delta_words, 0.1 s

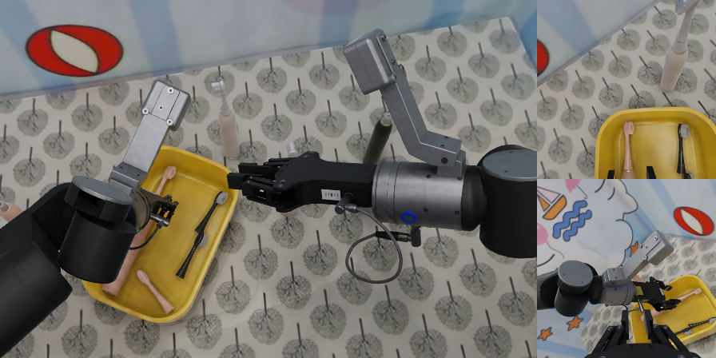R -24 544 224, -90 37 22, 41 62 67, 18. L -164 755 283, 0 89 45, 92 18 -36, 39. Camera 837, 0 93 38, 100 0 0

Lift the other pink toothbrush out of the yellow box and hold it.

R right 0 tipaway 0 open 1 L left 1 down 11 away 6 tipaway 1 tipleft 2 close 23
